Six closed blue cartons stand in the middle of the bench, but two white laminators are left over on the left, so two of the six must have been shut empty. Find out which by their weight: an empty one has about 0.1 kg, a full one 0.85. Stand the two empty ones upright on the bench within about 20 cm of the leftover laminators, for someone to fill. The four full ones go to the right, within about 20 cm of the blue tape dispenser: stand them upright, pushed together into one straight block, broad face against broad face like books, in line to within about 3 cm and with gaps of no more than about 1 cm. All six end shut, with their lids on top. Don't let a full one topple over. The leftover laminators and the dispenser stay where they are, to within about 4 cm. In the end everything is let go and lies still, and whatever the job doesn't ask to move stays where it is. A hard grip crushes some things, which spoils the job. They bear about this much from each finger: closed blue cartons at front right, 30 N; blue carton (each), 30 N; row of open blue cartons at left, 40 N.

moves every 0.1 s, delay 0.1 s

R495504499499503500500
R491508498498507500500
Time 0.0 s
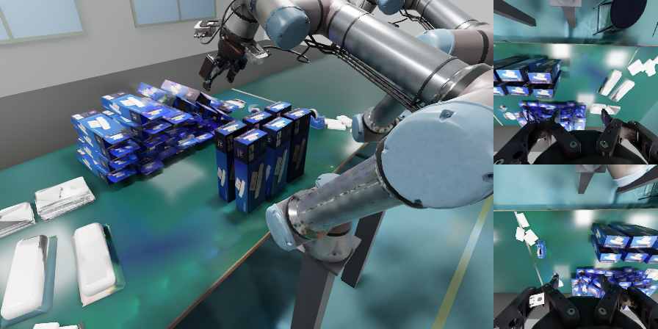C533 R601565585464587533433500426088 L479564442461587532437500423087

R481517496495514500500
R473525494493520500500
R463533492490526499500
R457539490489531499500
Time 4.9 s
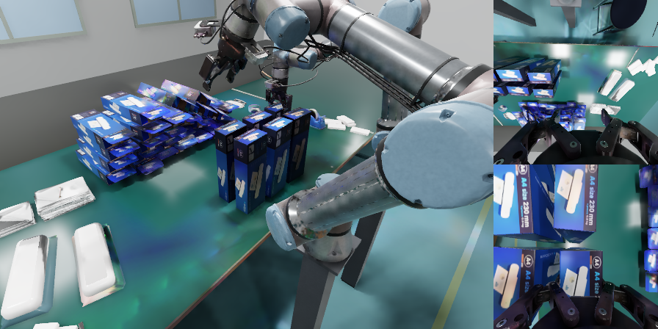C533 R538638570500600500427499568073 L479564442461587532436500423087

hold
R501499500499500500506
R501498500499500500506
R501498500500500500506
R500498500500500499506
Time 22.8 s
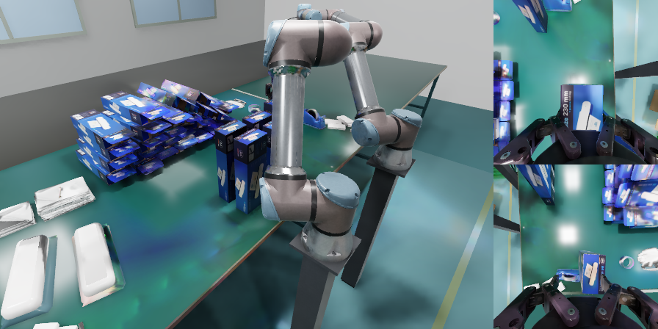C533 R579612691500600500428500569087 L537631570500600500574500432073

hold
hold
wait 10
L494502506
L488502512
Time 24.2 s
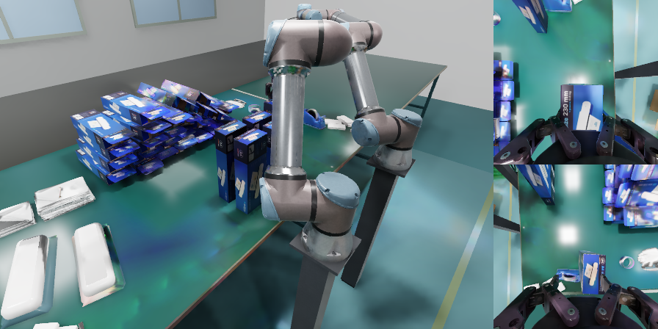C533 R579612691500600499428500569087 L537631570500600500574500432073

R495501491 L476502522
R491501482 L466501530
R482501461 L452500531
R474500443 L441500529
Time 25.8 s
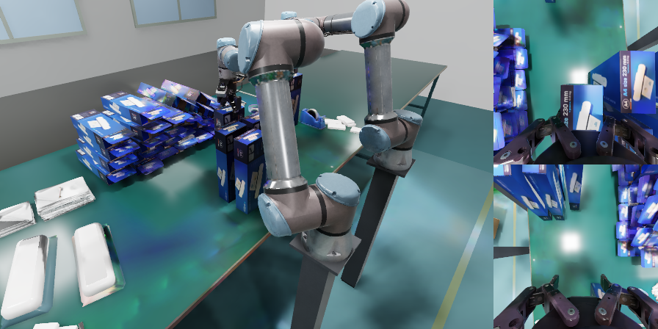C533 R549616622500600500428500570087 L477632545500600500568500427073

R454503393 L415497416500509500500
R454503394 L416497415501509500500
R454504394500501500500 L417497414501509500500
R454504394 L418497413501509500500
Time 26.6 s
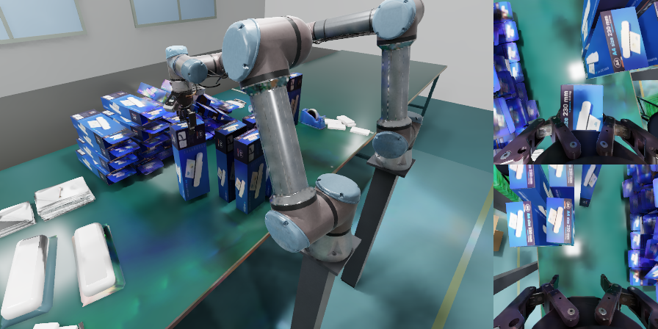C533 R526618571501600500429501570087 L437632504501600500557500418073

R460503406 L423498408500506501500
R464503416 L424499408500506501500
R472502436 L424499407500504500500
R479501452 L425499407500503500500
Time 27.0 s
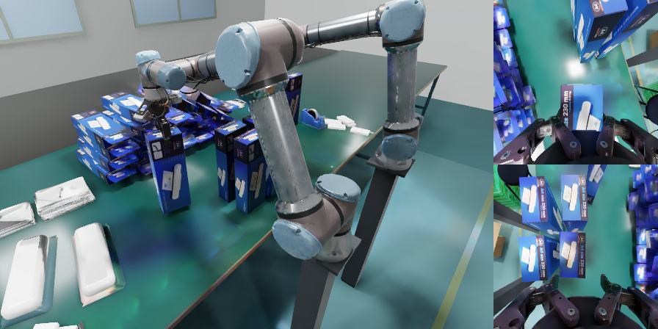C533 R518619550501600500429501571087 L421632484500600500553500415073

R486501469 L430499412
R492500482 L434499418
R495500491 L444500430
R497499496 L453502441
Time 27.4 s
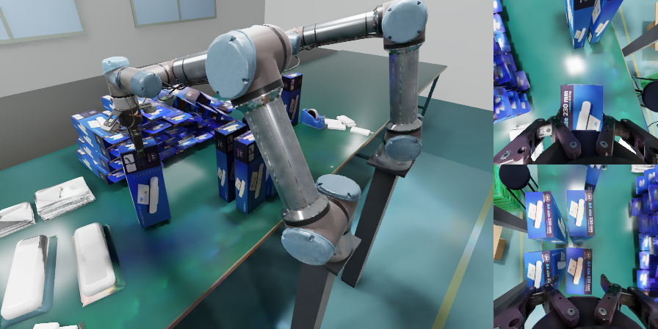C533 R513620539501600500429501571087 L401632460500600500550500414073

R498499498 L467508458
L478513472
L487515484
L492515492
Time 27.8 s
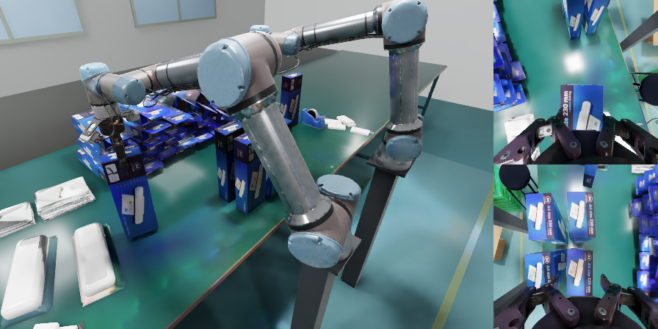C533 R512620538501600500429501571087 L392634449501600500550500414073

L496513496
L498512498
L500509498
L500505499
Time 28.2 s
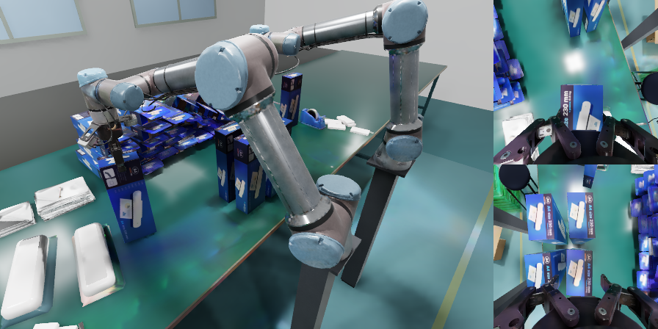C533 R512619538500600500429500571087 L391637448500600500550500414073

L500503499
hold
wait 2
R501510501 L500500500500500500509
R502520503 L500500500500500500509
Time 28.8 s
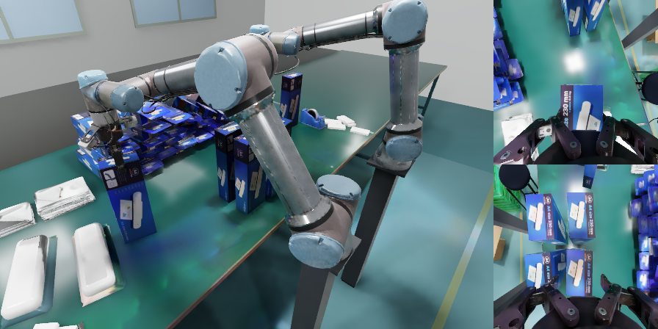C533 R512619538500600500429500571087 L391638447500600500550500414073

R502533503 L500500500500500500509
R502544503 L500500500500500500509
R501547502 L500493500
R501548501 L500486500
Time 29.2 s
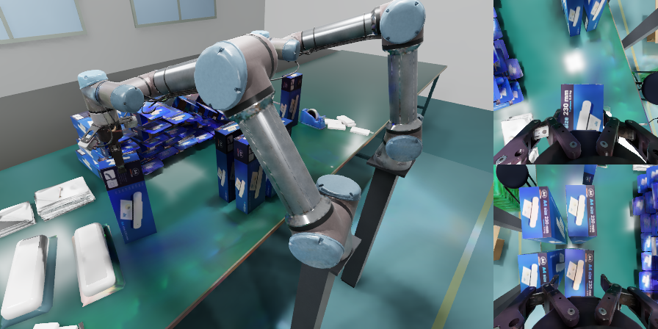C533 R512626539500600500429500571087 L391638447500600500550500414082

R501539500 L500472500
R501531500 L500459500
R501520500 L500445500500500501506
R501512500 L500436500500500501506
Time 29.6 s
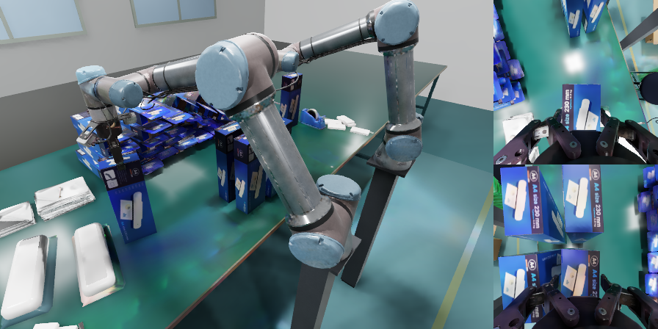C533 R513636539500600500429500571087 L391634447501600500550499414082

R501507500500500500485 L500437500500500501506
R501505500500500500485 L500439500500500500506
R500503500500500500485 L500452501
L500463501
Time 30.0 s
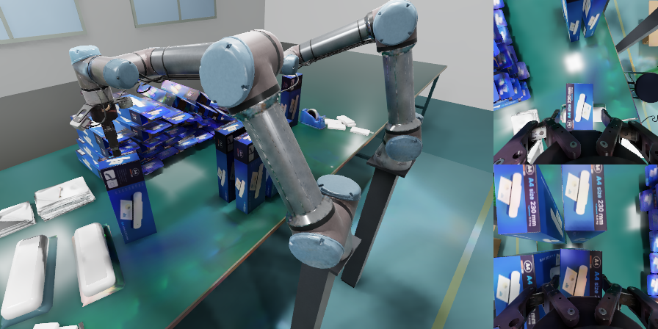C533 R513638539500600500429500571082 L391620447501600500550499414087

R500495500500500500495 L500475501
R500489500 L500484501
R500483500 L500489500
R500477500 L500493500
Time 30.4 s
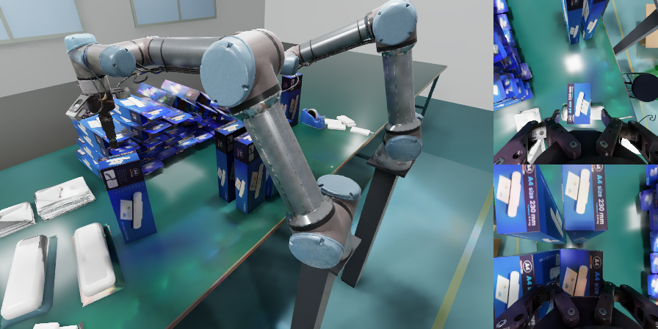C533 R513638539500600500429501571073 L391614447501600499550499414087

R499476500 L500495500
R499479500 L500497500
R499484500
R499489500
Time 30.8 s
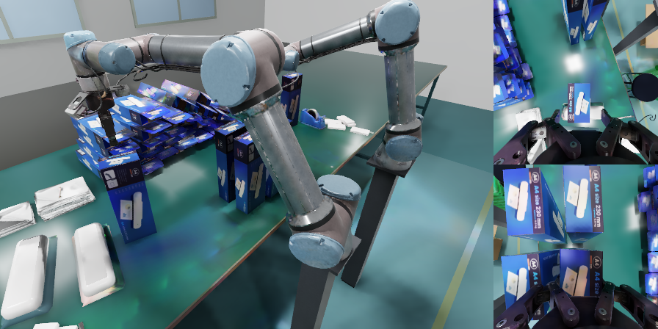C533 R513634539501600500429501571073 L391612447501600500550499414087

R500492500
R500494500
R500495500
R500497500
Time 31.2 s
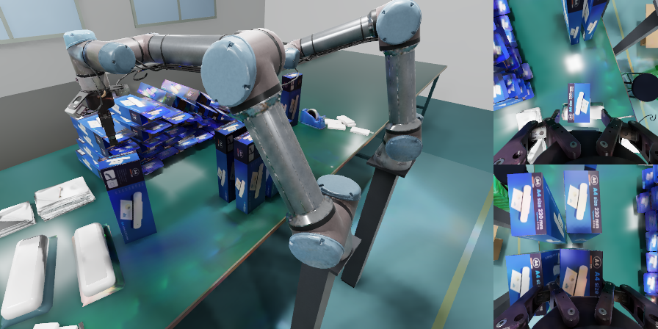C533 R513632539500600500429501571073 L391612447500600500550500414087

hold
hold
hold
hold
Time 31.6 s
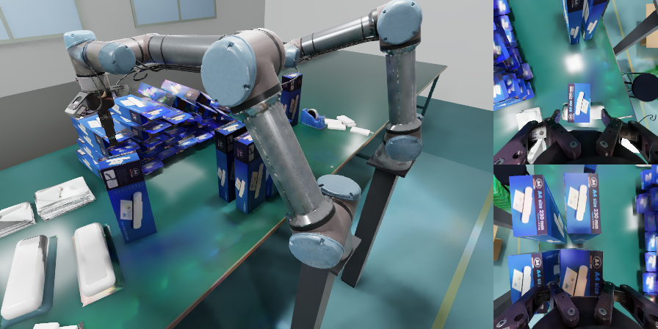C533 R513631539500600500429500571073 L391612447500600500550500414087

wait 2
R500507500
R500513500
R500519500
R500522500
R500521500
R500518500
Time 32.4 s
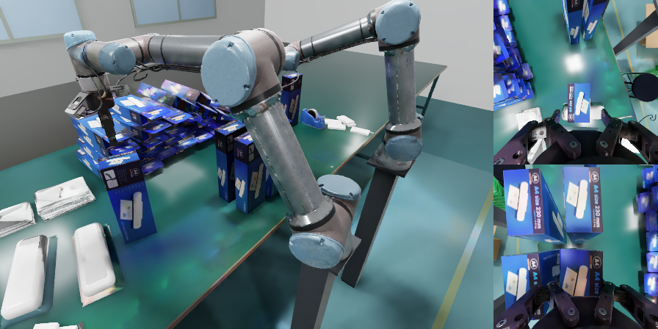C533 R513634539500600500429500571073 L391612447501600500550500414087

R500512500500500500509
R500508500500500500509
R500504500500500500509
R500503499500500500509
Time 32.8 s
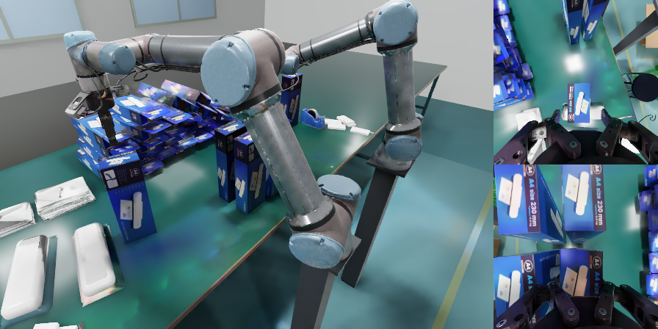C533 R513637539500600500429500571076 L391612447501600500550499414087

R501494499
R501486499
R501472499
R500458500
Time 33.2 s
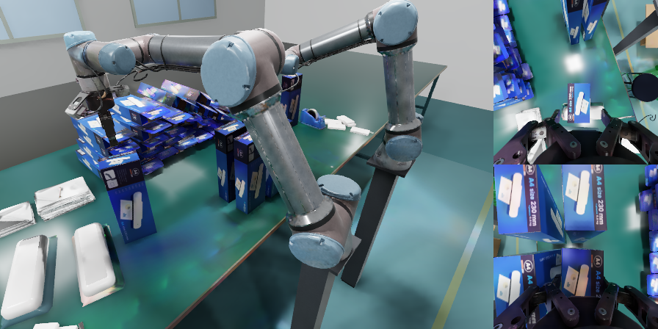C533 R513637539500600500429500571082 L391612447501600500550499414087

R503448497500500500506
R506442495500500500506
R516448486500498500506
R524455478500497500506
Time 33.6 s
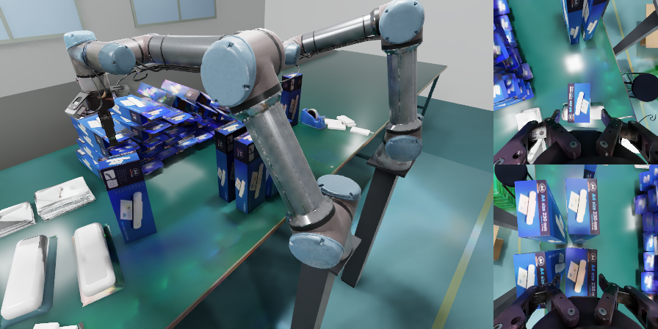C533 R513626539500600500429500571084 L391612447501600500550500414087

R539472466500495500500
R551486455500493500500
R554497454500493500500
R552503456500493500500
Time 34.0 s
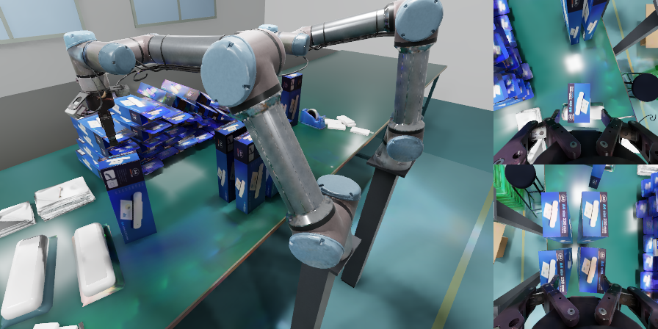C533 R522618532500600500427500568087 L391612447501600500550500414087

R540504466500494500500
R529503474500496500500
R518502484
R510501490
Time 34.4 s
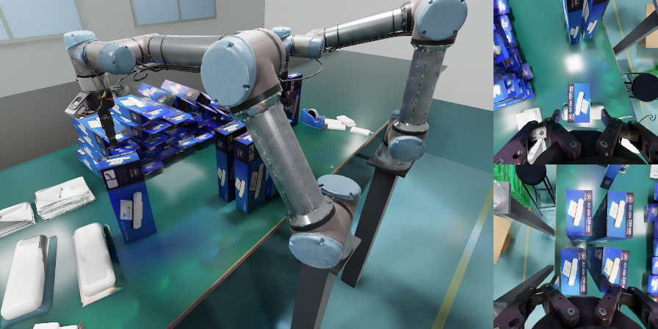C533 R532619523500600500423500564087 L391612447501600500550500414087

R506500495
R503499497
R502499498
hold
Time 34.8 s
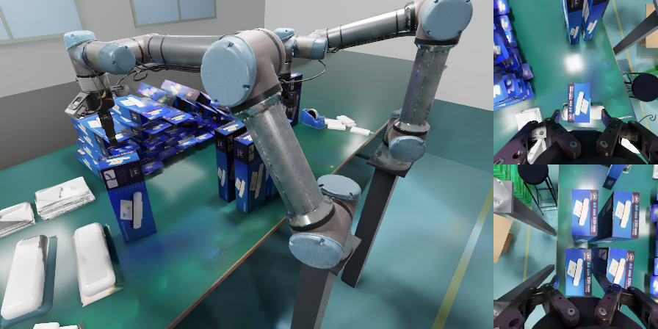C533 R534620521500600500423500564087 L391612447501600500550500414087

hold
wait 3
R500510501500499500500
R500520502
R500533503
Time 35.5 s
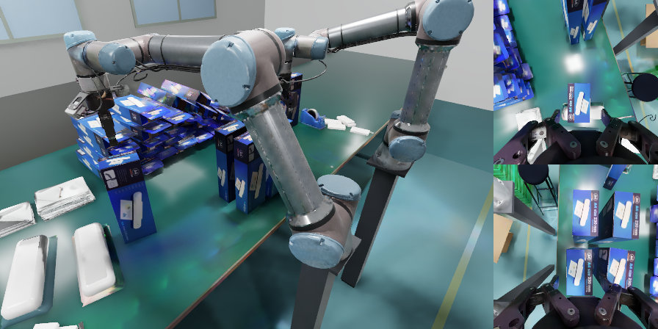C533 R534620521500600500423500563087 L391612447501600500550500414087

R501543503
R501547502
R501548502
R500540501
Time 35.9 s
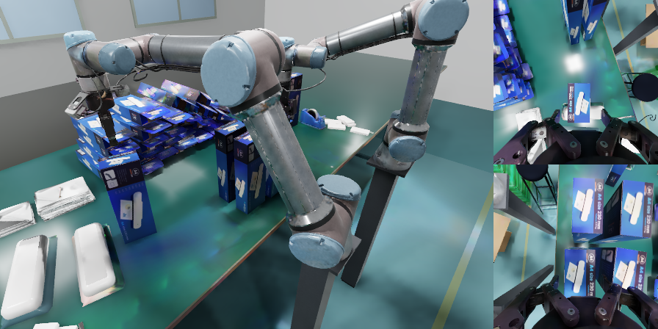C533 R534629521500600500422500563087 L391612447501600500550500414087

R500531501
R500521501
R500513501
R500507501500499500485
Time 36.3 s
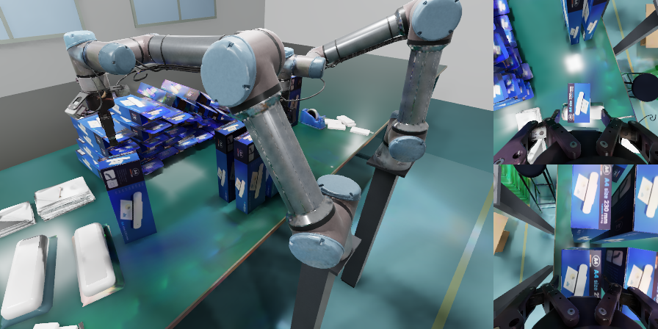C533 R534636521500600500422500563087 L391612447501600500550500414087

R500505501500499500485
R500503501500499500485
R500502501
R500496500500500500495
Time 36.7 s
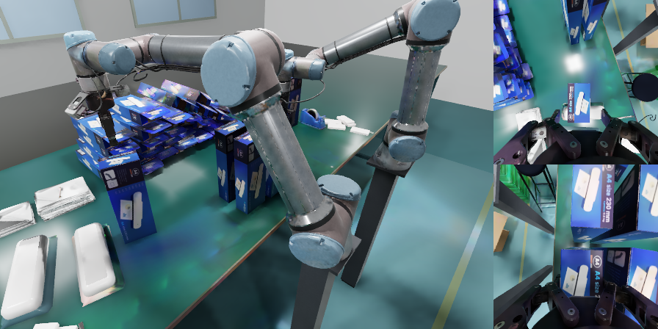C533 R534638521500600500422500562075 L391612447501600500550500414087

R500491500
R500484500
R500478500
R499476500
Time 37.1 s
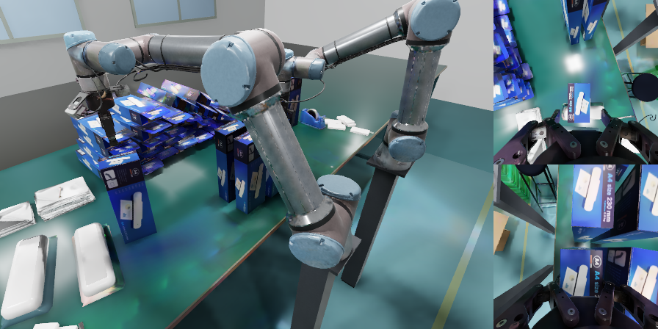C533 R535637521501600500422501562073 L391612447501600500550500414087

R499478500
R499484500
R499488500
R499492500
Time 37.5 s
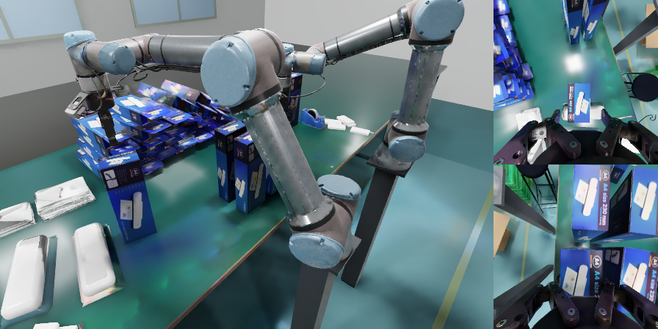C533 R535633521501600500422501562073 L391612447501600500550500414087

R499494500
R499495500
R499496500
R499496500
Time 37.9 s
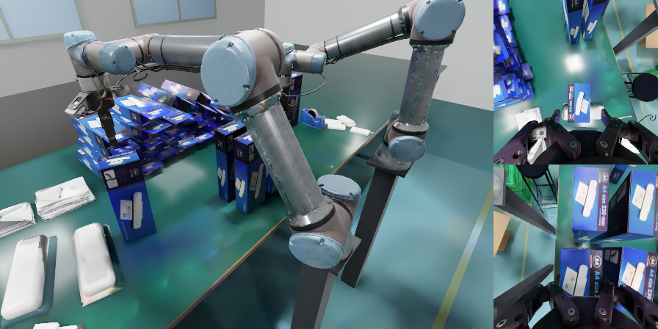C533 R535632521501600500422501562073 L391612447501600500550500414087

R499497500
hold
hold
hold
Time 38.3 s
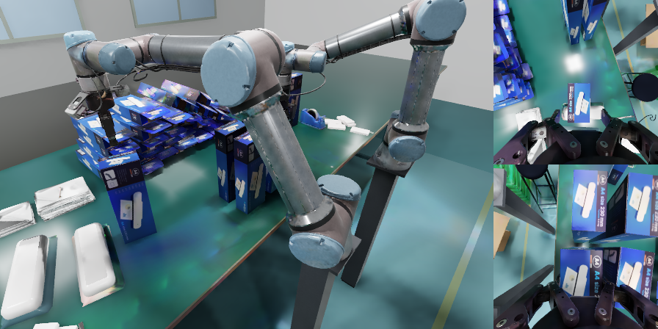C533 R534631522500600500422500562073 L391612447501600500550500414087

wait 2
R506502506 L509501506
R511502513 L517501512
R523503527 L535502526500498501500
R534503538 L550502538500497501500
R546502554 L566503550500496501500
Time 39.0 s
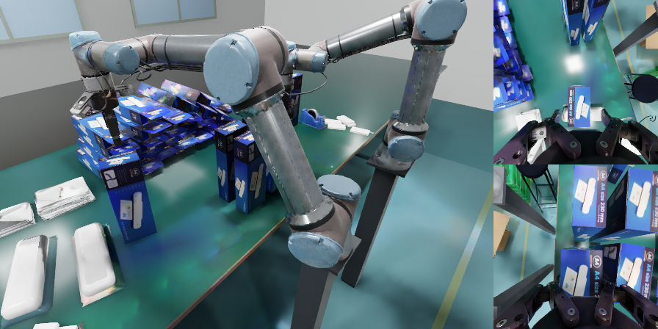C533 R537631524500600500422500562073 L395612450501600500551500414087

R556502567 L578504558500495500500
R560501581 L586505563500495500500
R561501591 L590505566500495500500
R556501600 L593506567500494500500
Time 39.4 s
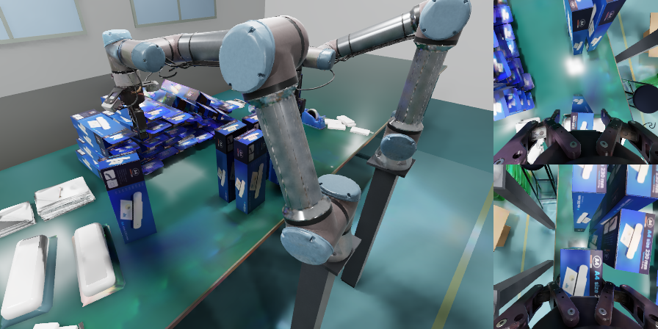C533 R549631540500600500422500562073 L412613463500600500554500416087

R551501606500501500500 L594506568500494500500
R545501610500502500500 L594506568500494500500
R540501613 L594505568500494500500
R535501616500503500500 L594505568500495500500
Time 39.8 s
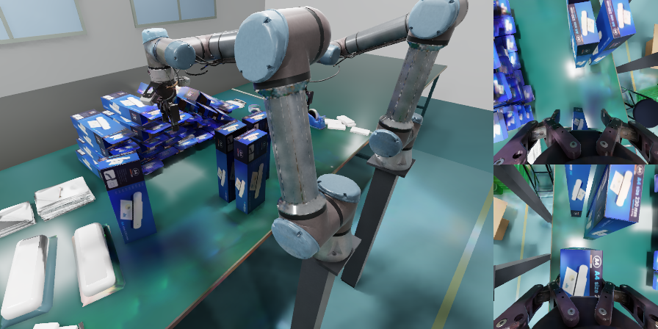C533 R561631565500600500422500563073 L434615480500600499558499419087

R532501617500503500500 L594505568501495500500
R531501618500504500500 L594505568501495500500
R530501618499504500500 L594506568501495500500
R530502618499504500500 L594506568500494500500
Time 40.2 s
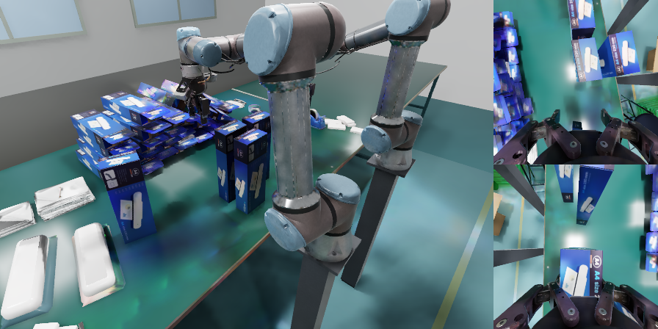C533 R568631593500600500424500565073 L456616497500600500562500421087

R530502618499504500500 L595506568500494500500
R531502618500503500500 L595505568500494500500
R531502618500503501500 L595505568500494500500
R534501617501503502500 L593505567500495500500
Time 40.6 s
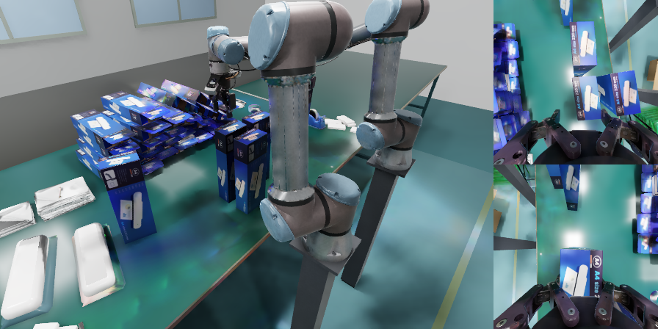C533 R575631621500600500426500567073 L479617514500600500565500424087

R537501616502502503500 L592507567500495500500
R539501615503502503500 L582505561500495500500
R540501615503501504500 L573505554500496500500
R535501609503501503500 L556504541500497500500
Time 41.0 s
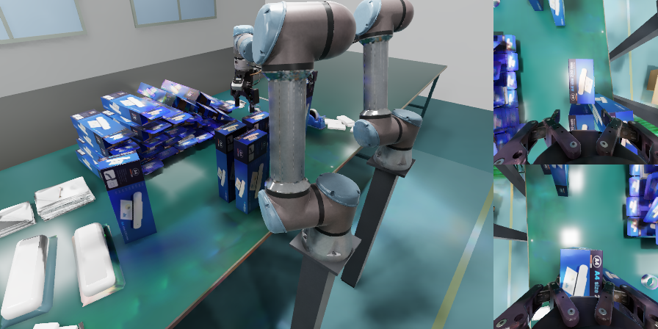C533 R583631650498600502427498569073 L500619529500600500569500427087

R531501603502501503500 L542503531
R522504588 L527502520
R515506576 L516501512
R506511556 L509501507
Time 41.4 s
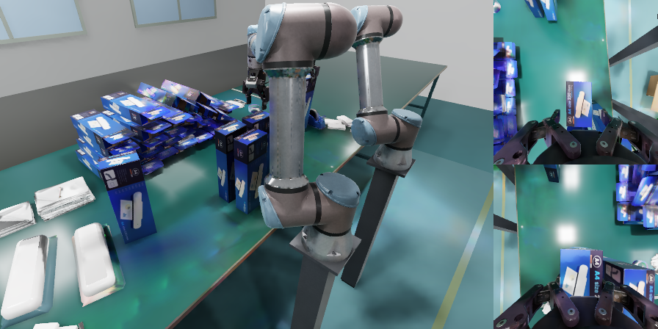C533 R590631675496600504428495569073 L511619538500600500570500429087

R499516541 L504501504
R497517526 L502501502
R496518515
R497515508
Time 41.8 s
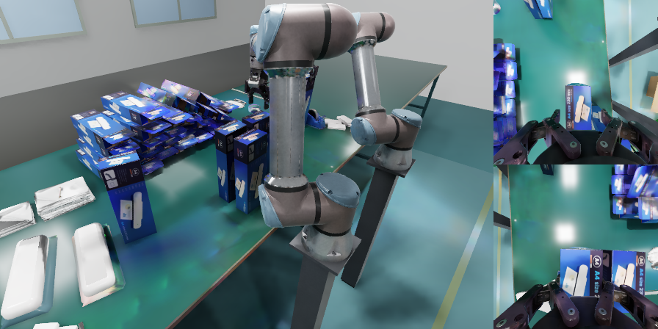C533 R591634686496600504428494569073 L513619539500600500570500429087

R498513505
R498509503 L498500499
R499506502 L498499499
R499504501 L498499499
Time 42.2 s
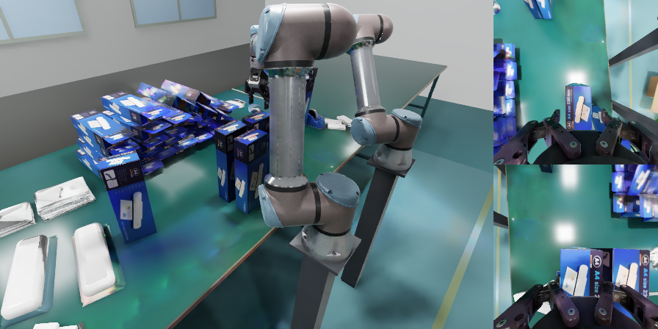C533 R590637687496600504428494569073 L513620539500600500570500429087

R499503500 L499499499
R499503500
R499502500
hold
